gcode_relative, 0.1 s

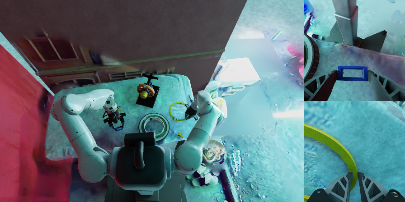R 415 -336 15, -15 31 -94, -90 -43 0, 11. L 313 164 147, -42 -14 -89, -30 95 -1, 47. Camera -169 -33 1320, 50 -3 -86, -5 -100 0

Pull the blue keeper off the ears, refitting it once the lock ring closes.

T1 G91 G1 X0.0 Y0.0 Z0.0 A0.0 B0.0 C0.0 S21.4
T2 G91 G1 X0.6 Y0.0 Z0.3 A0.0 B0.0 C0.0 S33.7
